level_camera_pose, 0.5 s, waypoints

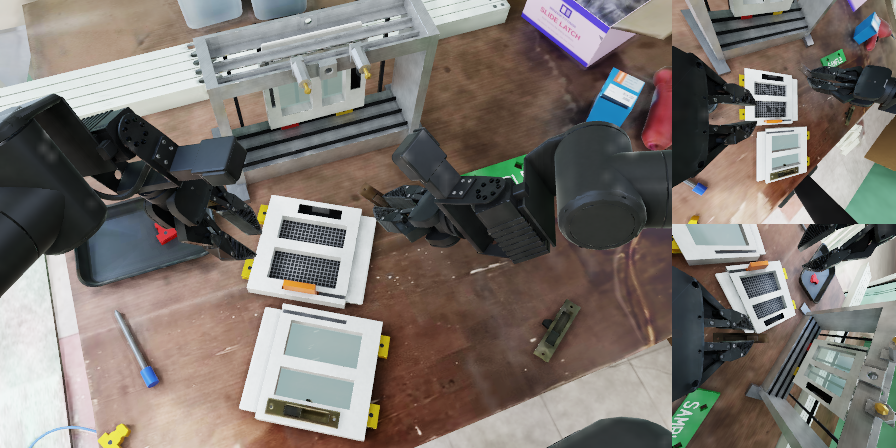R 80 701 385, -47 76 46, 61 -10 79, 21. L -122 670 310, 49 87 -8, -17 0 -99, 32. Camera 783, 0 89 45, 100 0 0
R520675346453576546561490579021 L470667328549587492483500401032

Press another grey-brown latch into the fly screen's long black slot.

R497674351440575528523483596000 L470667328550586492483500401032
